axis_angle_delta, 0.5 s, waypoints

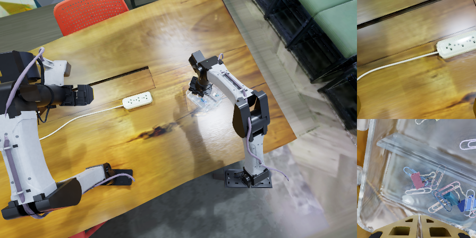R 396 -88 50, 0 11 -99, -34 -93 -10, 0. L 270 356 312, 47 -1 -88, 1 -100 1, 94. Camera 14 -1 855, 30 1 -95, 1 -100 0

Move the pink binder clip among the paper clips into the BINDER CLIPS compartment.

right position: 0.2 0.6 0.7; rotation: 0.83 -0.53 -0.19 2.6
left position: 0.0 0.0 0.0; gripper: 9.4
